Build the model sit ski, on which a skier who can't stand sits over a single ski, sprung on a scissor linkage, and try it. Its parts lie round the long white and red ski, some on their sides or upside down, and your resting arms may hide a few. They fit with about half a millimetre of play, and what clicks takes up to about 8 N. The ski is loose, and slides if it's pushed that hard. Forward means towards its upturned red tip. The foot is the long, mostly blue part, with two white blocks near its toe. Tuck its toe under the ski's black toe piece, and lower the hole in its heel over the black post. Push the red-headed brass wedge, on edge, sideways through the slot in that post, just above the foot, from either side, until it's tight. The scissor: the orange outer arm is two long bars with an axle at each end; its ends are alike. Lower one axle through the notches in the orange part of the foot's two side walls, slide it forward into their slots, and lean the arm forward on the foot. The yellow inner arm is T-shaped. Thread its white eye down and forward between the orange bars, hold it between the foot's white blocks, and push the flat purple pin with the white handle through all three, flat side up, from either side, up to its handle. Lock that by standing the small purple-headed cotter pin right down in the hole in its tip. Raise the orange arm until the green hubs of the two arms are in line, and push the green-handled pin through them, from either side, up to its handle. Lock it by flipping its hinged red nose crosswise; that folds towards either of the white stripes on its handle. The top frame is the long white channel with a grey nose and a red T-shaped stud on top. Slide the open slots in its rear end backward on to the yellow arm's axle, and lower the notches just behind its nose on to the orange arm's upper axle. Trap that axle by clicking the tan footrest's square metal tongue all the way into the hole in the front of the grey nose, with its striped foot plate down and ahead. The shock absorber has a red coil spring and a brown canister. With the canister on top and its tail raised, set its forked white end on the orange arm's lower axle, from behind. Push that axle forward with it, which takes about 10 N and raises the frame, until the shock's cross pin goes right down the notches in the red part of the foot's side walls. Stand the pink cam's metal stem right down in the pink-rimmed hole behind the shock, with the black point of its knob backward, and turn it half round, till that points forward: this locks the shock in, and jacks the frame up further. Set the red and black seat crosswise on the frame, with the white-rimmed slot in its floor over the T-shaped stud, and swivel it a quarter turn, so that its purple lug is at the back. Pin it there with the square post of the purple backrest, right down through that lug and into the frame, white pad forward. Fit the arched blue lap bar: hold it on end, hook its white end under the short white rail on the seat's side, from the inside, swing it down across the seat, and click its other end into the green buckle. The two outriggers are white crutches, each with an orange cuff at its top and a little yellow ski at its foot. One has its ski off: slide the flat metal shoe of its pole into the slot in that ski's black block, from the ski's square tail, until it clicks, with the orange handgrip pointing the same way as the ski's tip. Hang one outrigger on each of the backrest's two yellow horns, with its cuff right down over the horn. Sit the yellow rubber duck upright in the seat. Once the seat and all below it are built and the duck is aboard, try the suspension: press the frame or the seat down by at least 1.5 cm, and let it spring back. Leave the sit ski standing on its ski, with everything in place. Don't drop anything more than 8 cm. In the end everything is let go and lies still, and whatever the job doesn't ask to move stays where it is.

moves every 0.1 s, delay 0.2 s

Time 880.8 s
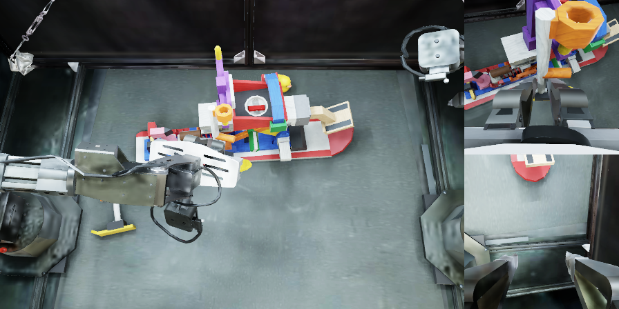C569 R585644335492598520495519402048 L487664319527578556595487472011

L501510501507501503490
L501509500507501503490
L500509500506501502490
L500509500506502502490
